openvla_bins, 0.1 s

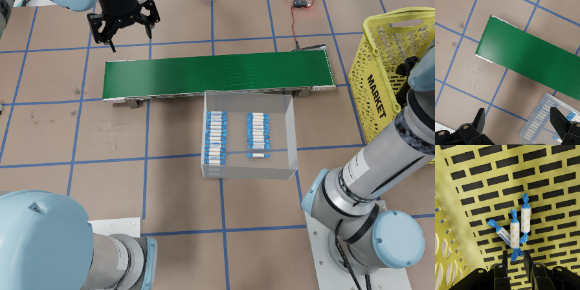R 579 -82 970, -3 60 80, 99 13 -6, 26. L -206 -245 708, -4 41 91, 88 -42 23, 89. Camera 897, -1 -39 -92

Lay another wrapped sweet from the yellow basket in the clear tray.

128 127 127 128 128 128 0 128 128 128 128 128 128 255
